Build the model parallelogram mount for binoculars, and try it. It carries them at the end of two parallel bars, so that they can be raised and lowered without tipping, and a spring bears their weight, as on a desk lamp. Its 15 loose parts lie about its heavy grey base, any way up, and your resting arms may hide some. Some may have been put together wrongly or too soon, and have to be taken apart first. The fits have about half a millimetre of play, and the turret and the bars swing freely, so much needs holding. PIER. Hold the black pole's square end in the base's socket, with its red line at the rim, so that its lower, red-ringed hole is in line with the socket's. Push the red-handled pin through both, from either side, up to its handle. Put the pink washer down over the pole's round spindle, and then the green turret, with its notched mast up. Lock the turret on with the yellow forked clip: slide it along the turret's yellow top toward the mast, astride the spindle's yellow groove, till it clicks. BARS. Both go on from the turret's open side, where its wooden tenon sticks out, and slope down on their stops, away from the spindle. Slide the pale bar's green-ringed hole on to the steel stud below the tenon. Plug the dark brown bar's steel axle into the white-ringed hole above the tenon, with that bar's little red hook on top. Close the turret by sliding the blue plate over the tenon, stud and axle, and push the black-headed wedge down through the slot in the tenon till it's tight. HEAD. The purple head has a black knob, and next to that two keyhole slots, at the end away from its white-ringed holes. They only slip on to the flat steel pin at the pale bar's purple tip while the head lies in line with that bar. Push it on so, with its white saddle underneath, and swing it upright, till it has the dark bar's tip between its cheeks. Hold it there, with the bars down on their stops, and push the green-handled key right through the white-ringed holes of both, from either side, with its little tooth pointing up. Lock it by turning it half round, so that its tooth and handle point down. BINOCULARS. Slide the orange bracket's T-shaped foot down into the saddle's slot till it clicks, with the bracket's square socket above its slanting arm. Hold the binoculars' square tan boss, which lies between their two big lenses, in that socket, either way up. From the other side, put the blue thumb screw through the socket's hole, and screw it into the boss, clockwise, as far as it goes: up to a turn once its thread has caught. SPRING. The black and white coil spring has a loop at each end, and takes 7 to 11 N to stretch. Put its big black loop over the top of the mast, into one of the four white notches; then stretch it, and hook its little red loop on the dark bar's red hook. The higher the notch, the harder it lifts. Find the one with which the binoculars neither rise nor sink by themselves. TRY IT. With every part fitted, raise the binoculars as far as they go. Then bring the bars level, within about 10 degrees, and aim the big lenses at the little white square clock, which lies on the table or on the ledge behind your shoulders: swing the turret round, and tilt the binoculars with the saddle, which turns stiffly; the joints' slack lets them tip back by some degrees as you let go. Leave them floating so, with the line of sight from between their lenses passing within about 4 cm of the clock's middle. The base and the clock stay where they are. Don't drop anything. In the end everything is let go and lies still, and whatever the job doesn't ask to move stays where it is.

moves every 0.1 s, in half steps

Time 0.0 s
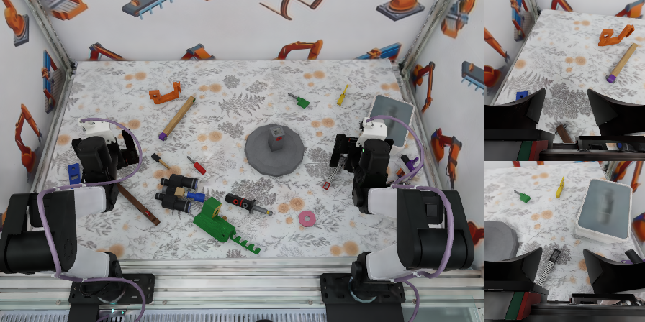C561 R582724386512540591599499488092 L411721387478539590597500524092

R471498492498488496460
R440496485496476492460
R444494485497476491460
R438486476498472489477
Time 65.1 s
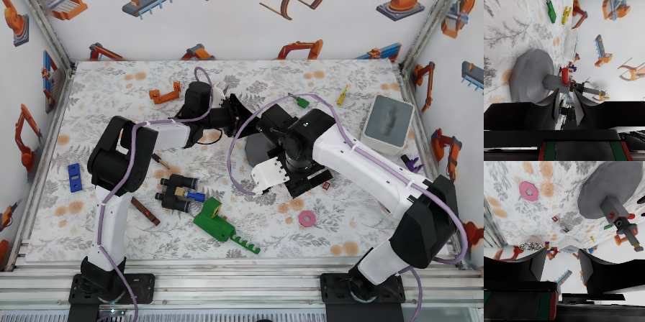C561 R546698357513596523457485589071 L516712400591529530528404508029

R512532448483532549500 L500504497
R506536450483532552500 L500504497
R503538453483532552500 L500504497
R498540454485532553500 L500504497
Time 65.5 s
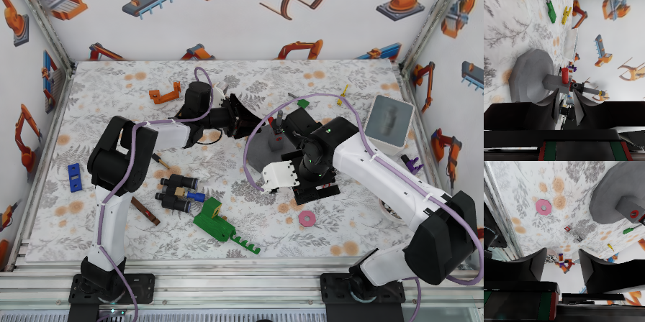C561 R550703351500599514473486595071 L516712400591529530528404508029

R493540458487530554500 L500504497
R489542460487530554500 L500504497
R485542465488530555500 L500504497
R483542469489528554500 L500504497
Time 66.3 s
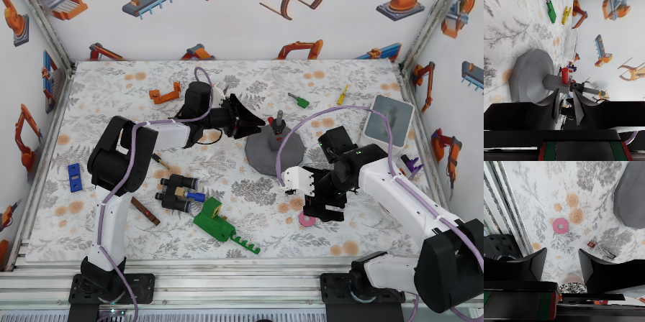C561 R553720340467594504505498600071 L516712400591529530528404508029

R478508490500510532500 L500504497
R480506491501510527500 L501504498
R482506490501510527500 L498504499
R484506491500510524500 L500504500
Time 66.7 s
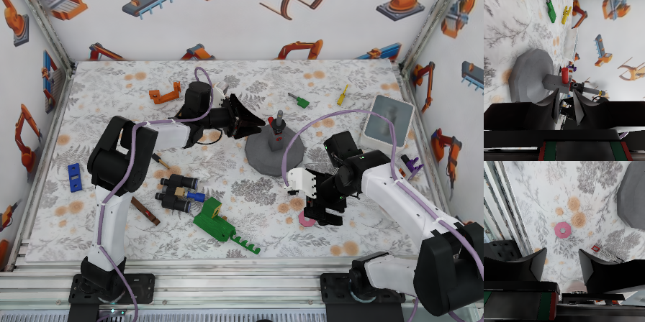C561 R552722339461592504509500600071 L516712400591529530528404508029

R487506491500510524500 L500504500
R485500494501506520500 L501504498
R485494494502504518500 L500504500
R485490497503502517500 L500504500
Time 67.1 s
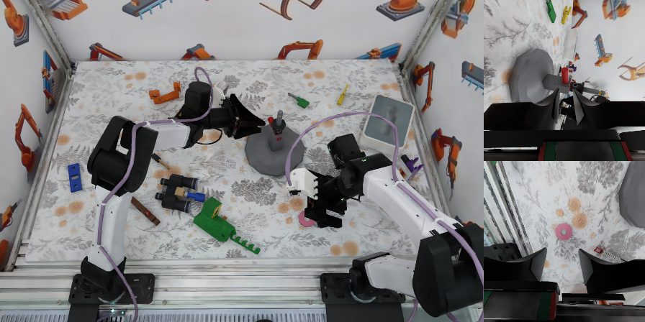C561 R552724339457590504512502599071 L516712400591529530527404508029

R486492495502502514500 L500504500
R489492495502502514500 L500504500
R489492495502502514500
R491492496502502511500
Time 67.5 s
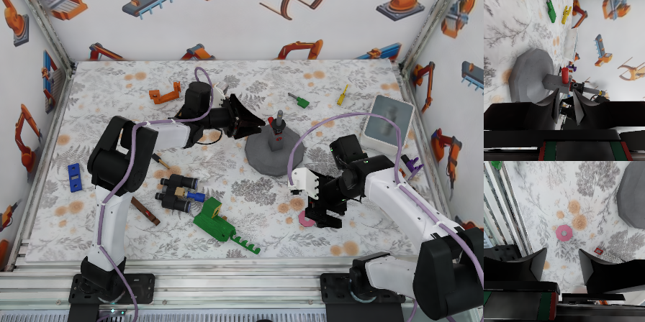C561 R551723338453588505513501599071 L516712400591529530528404508029

R492496497500502507500
R494498498
hold
hold
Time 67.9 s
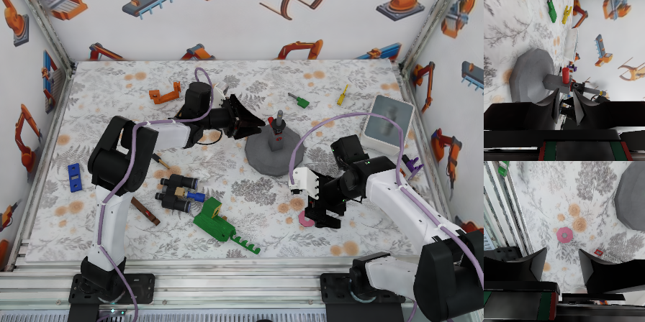C561 R550723338451587505513502599071 L516713400591529530528404508029

hold
hold
R493520503501490498500
R488538504501482498500
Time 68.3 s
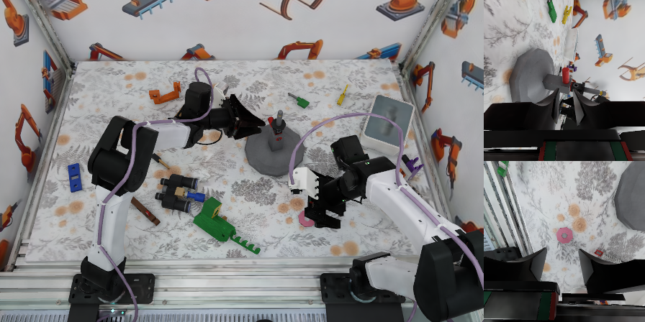C561 R550724338451587505513502599071 L516713400591529530528404508029

R488538504501482498500
R485540507501478498500
R482534512506476499500
R480534511504476498500
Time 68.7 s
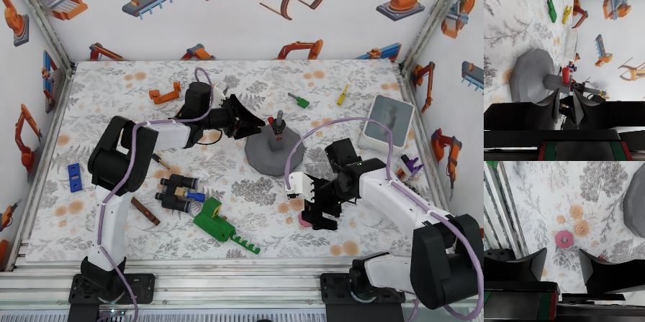C561 R549730339451587501507503600071 L516713400591529530528404508029

R484530506503478500500
R487524505503482500500
R488524504503486500500
R489522502503488500500
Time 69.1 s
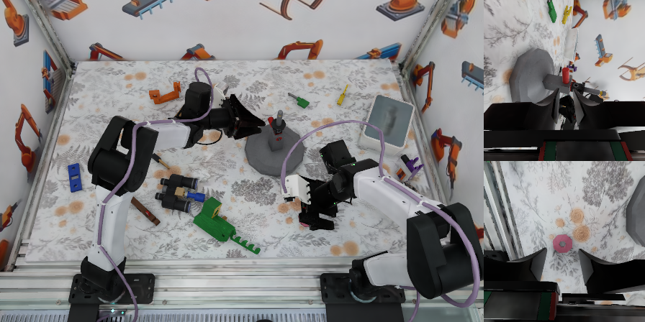C561 R547733340451587500502502600071 L516713400591529530528404508029

R488522499501490498500
R488522499501492498500
R488522499501492498500
R494518498498494499500
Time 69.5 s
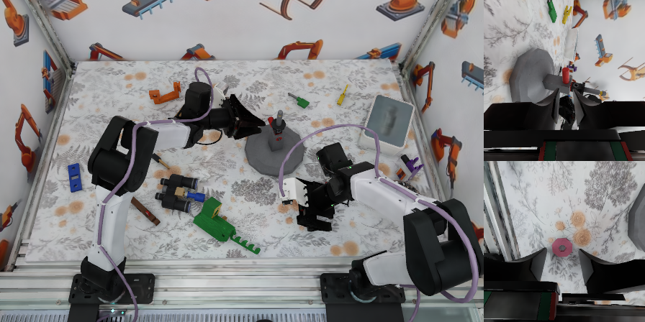C561 R546735340451587500500500600071 L516713400591529530528404508029

R496512499
R497510498
R497508498
R498508496
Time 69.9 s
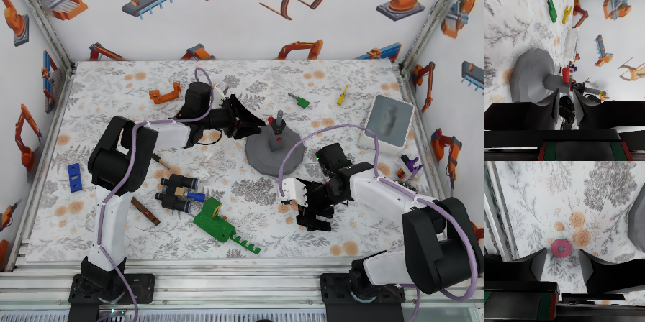C561 R546735340451587500500500600071 L516713400591529530528404508029

R498508496
R498506496
R497502498
hold
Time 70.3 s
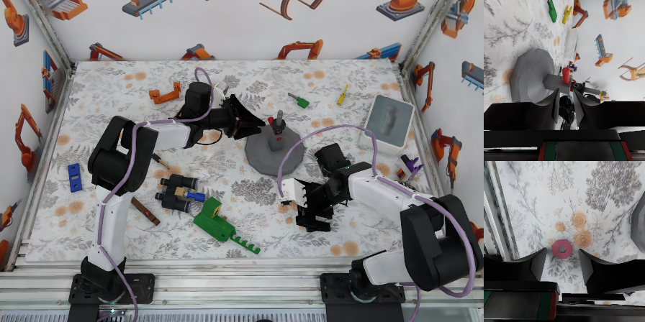C561 R546736340451587499500501600071 L516713400591529530528404508029

hold
hold
hold
R500500500501498498460
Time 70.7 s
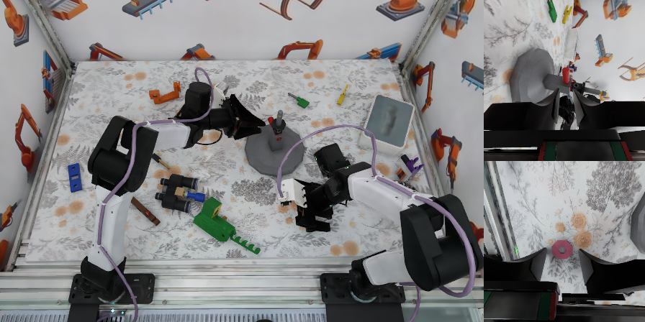C561 R545736340451587499499501600064 L516713400591529530528404508029

R500500500501498498460
R503500500500500500460
R503500500500502500460
R503500500500502500460
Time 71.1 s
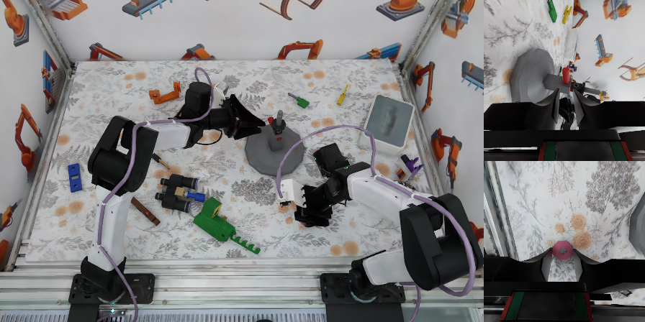C561 R545736340451587499498500600046 L516713400591529530528404508029

R503500500500500500460
hold
hold
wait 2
R501490498 L475484504509494504500
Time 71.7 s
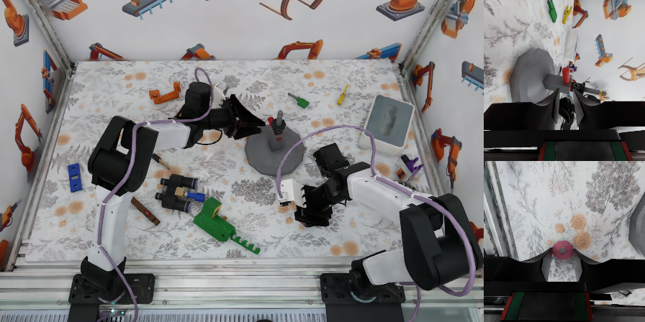C561 R545736340451587499497500600046 L516713400591529530528404508029

R501478498 L450466512519486511500
R501478498 L450466509518486510500
R500470500 L436440519525482513500
R499462504 L430416524533480516500
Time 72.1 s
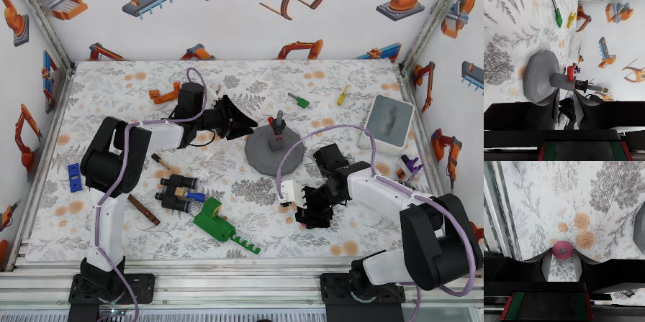C561 R545736338452587496497503600046 L510713400588533535533406505029

R498458510 L429418521535480517500
R492438526506512499490 L427422520533480518500
R487422540505522496490 L427434517530480521500
R484408550503530495490 L425444516526480523500
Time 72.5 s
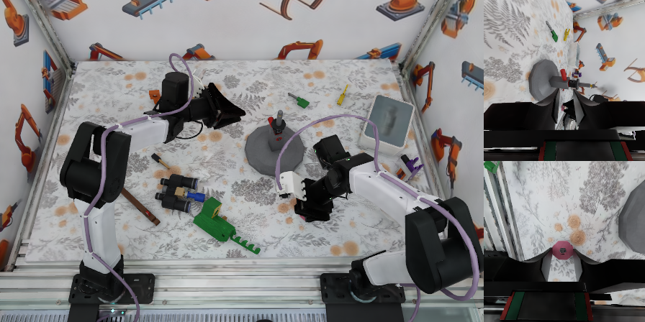C561 R544728343451587500501501600046 L501703404583533545540408495029

R491426538502528494490 L439454511521482519500
R494432533497532493490 L442454510522484518500
R495432531496536492490 L441454508521484519500
R489420544496538492490 L435450509521482519500
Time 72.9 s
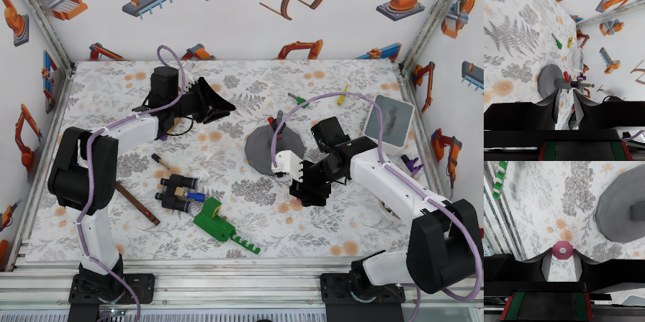C561 R541717349453588507513499599046 L494700405577536552548413490029

R492438536497532493490 L445450508519484515500
R493444534496534492490 L470458498523488516531
R495444535495536494490 L491470489525490520531
R489428551497540493490 L501476481530492523519
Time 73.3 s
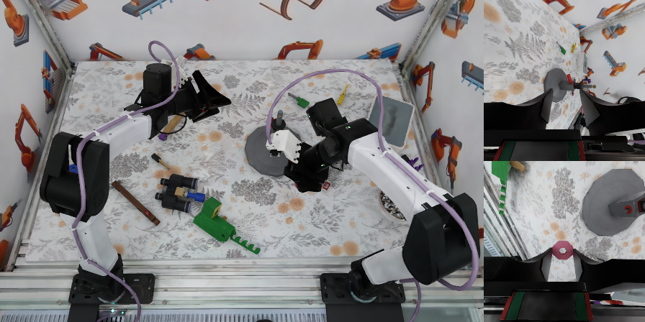C561 R539708355455589512526500596046 L490698406572538558555417486059

R492442543499534494490 L503472482526494518500
R491444545500534497490 L507466483529494518500
R491446545497536498490 L505462486532492520500
R485436560500540497490 L508462486536492522500
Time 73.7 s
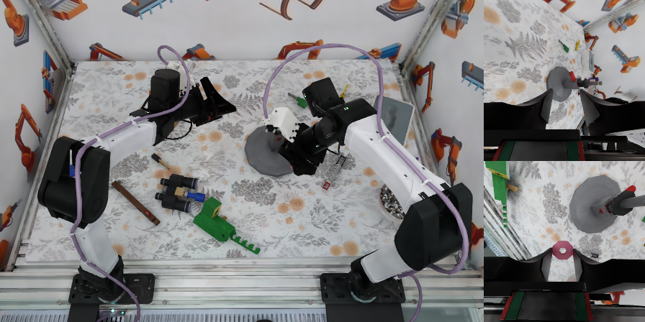C561 R537700363458589517539501592046 L493699402569541560562425479059

R487448550501534498490 L504458491533492516500
R487452550501534498490 L502456494535492517500
R487454554500534500490 L501456496537490516500
R480444571502536501490 L509452491542492520500
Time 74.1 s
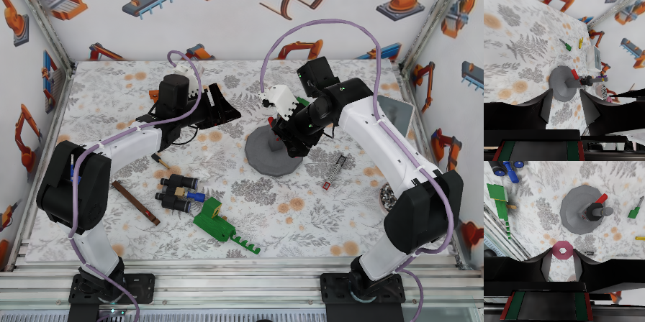C561 R534693371460589523551501586046 L495700399566542563569434472059

R485456556503530500490 L506448495537492514500
R484462557503528500490 L504444498540492513500
R482468561500528500490 L500444500541490514500
R474464579502530501490 L505446493542490517500
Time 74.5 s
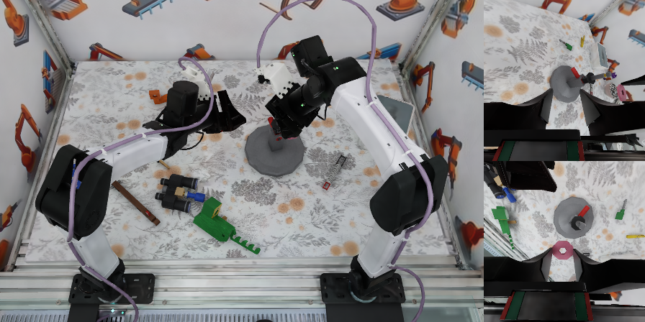C561 R530687381462588528560501580046 L498701397562542566575444465059

R481474562502524501490 L503444495538490512500
R483484559501522498490 L506442495541490514500
R483488563501518498490 L507444493546488518500
R484488562503516500490 L506444495543488515500
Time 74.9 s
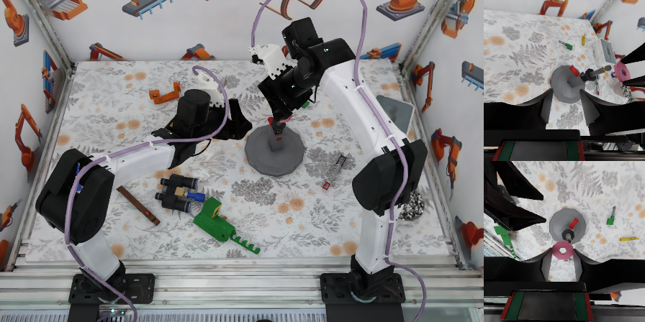C561 R526685392463587531565501576046 L503701393559540570580457458059

R491494538501514498490 L510442490546488518500
R502496511500512497490 L507438493551484521500
R505488506501510498490 L514436488555484526500
R503486509506508499490 L519434484557484527500
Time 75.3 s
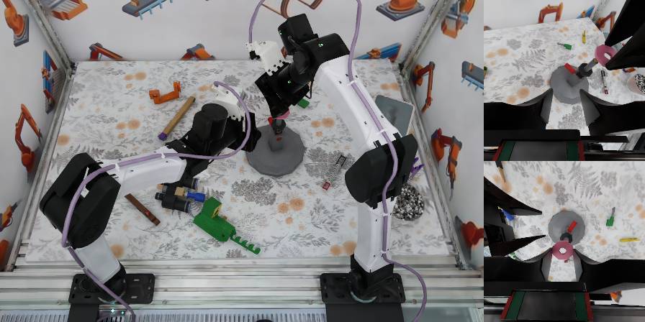C561 R525686393464588530566502575046 L509701389554536576584477451059

R502488511506508499490 L515434486558480528500
R502490511506508499490 L509438487557478527500
R499488512504508501490 L509448487554476531500
R499490509504506501490 L509458487551474531500
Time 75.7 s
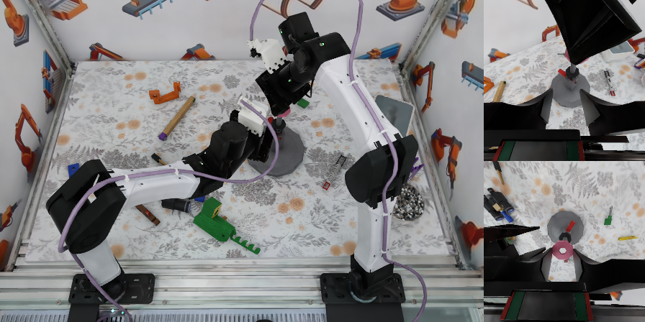C561 R526684394465588532568501573046 L516696383549525584586503449059

R498496506 L509470487546472532500
R499504502 L505474489541472529500
R499504502 L501464496537474521500
R496504502 L499452502532474513500
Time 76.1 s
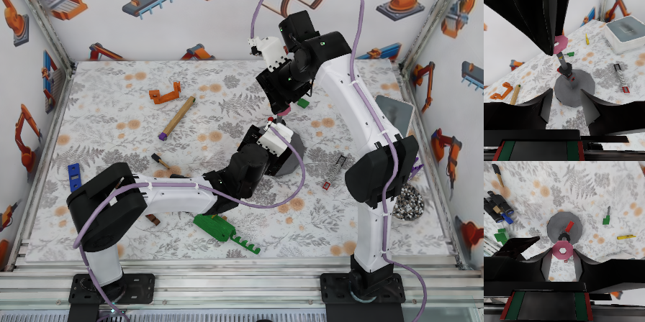C561 R526684395466588533570500572046 L520699378541520589585527455059

R497504500 L499446504528476505500
R499504502 L500446503525478503500
R499504502 L499452502522480500500
R499504502 L500458500519482501500
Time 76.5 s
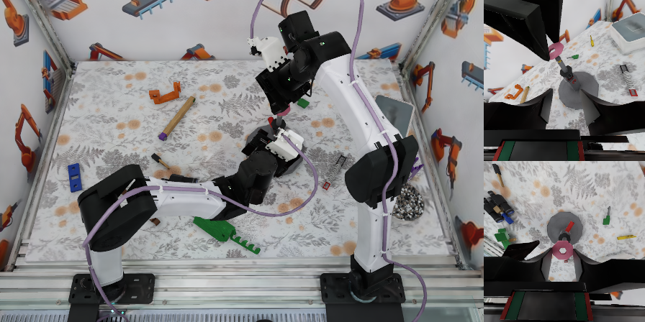C561 R526684395465588533569500572046 L522697377535515592585537462059

R499504502 L501460498519482501500
R499504502 L501462498516484499500
R499504502 L497462500512486496500
R499504502 L492462504510488492500
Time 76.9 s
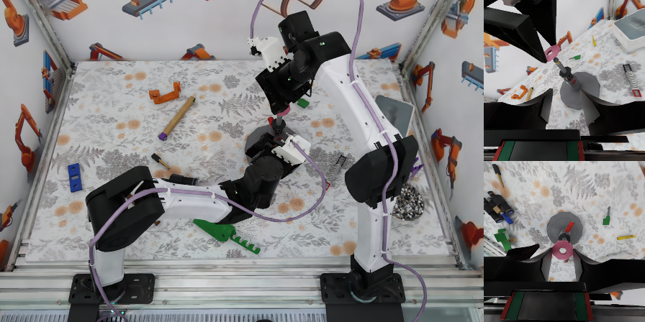C561 R526684395465588533569500572046 L523696376533513594583543465059

L491464506510488490500
L491466506508490489500
L492468504507490490500
L495472504506492492500
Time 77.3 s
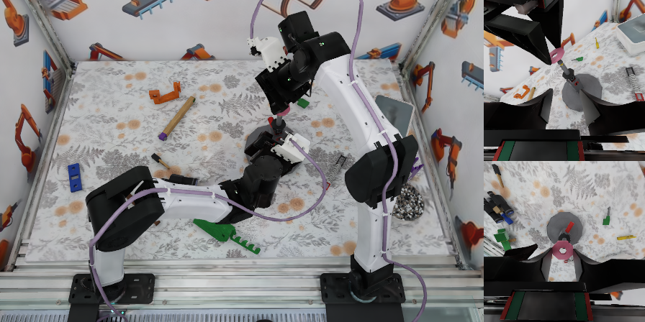C561 R526684395465588533569500572046 L522694377530510595585542469059

L497478500505494493500
L498486499
L498494499
hold
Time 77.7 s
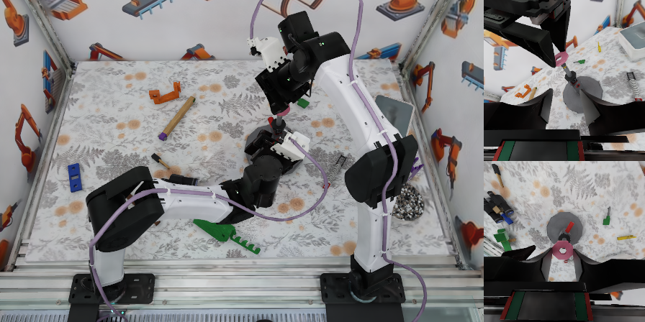C561 R526684395465588533569500572046 L522692377528507596587541472059

hold
hold
R502506501
R502512501
R502510501
